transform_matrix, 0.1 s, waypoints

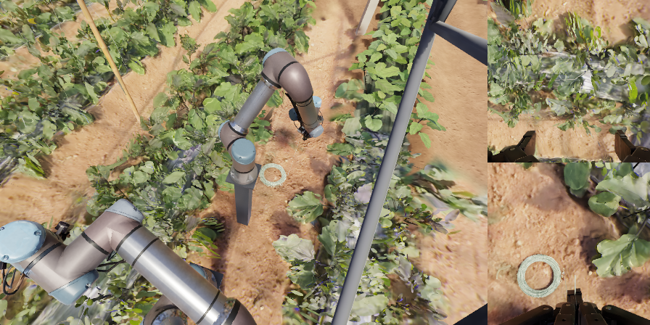R -285 -750 694, -3 8 -100, -57 82 8, 2. L 366 362 1214, 46 -1 -89, -1 100 -1, 88. Camera -215 348 1941, 17 -52 -83, -95 -32 0
right matrix: -0.819 -0.573 -0.034 -0.285 -0.574 0.815 0.080 -0.750 -0.018 0.085 -0.996 0.694; gripper: 0.002
left matrix: -0.889 -0.013 0.457 0.366 -0.017 1.000 -0.006 0.362 -0.457 -0.013 -0.889 1.214; gripper: 0.088

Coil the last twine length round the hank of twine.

right matrix: -0.817 -0.575 -0.034 -0.291 -0.576 0.814 0.080 -0.773 -0.018 0.085 -0.996 0.675; gripper: 0.000
